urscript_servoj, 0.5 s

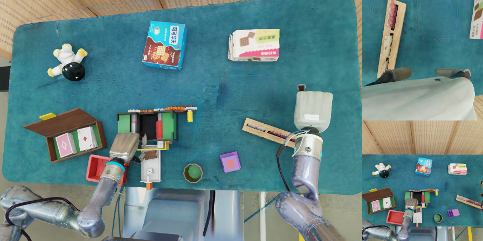R joints 43 -56 3 -96 -29 54 -34, 453 -459 158, 15 6 -99, 99 -9 14, 41, tips -6 95 118, -20 137 140, -25 92 89, -46 87 89, -60 89 72. L joints -54 -115 -37 -110 3 94 83, 324 41 79, -17 -58 -79, 98 -4 -18, 24, tips 24 95 111, 48 127 132, 43 85 81, 56 87 66, 71 88 55. Camera 342 -253 906, 10 19 -98, 1 -98 -19
servoj([0.7419, -0.9732, 0.0488, -1.6802, -0.5111, 0.9386, -0.5853]) # right
rq_move(153) # right
set_thumb([-0.006, 0.095, 0.118]) # right
set_index([-0.020, 0.137, 0.140]) # right
set_middle([-0.025, 0.092, 0.089]) # right
set_ring([-0.046, 0.087, 0.089]) # right
set_little([-0.060, 0.089, 0.072]) # right
servoj([-0.9425, -2.0042, -0.6428, -1.9216, 0.0519, 1.6445, 1.4504]) # left
rq_move(194) # left
set_thumb([0.024, 0.095, 0.111]) # left
set_index([0.048, 0.127, 0.132]) # left
set_middle([0.043, 0.085, 0.081]) # left
set_ring([0.056, 0.087, 0.066]) # left
set_little([0.071, 0.088, 0.055]) # left

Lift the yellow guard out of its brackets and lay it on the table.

rq_move(141) # right
set_index([-0.020, 0.136, 0.140]) # right
servoj([-0.9681, -1.9895, -0.6188, -1.9098, 0.0343, 1.6375, 1.3952]) # left
rq_move(200) # left
set_thumb([0.022, 0.096, 0.106]) # left
set_index([0.048, 0.123, 0.131]) # left
